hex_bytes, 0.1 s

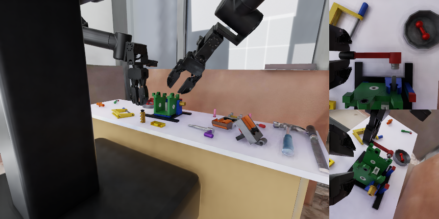R 46 90 719, -46 73 51, 86 51 4, 33. L -121 168 797, 0 100 0, 85 0 -53, 17. Camera 231, 0 25 97, 100 0 0

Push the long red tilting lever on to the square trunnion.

7F97DD8008007DC78F97C7FE8047FE800800800FFF
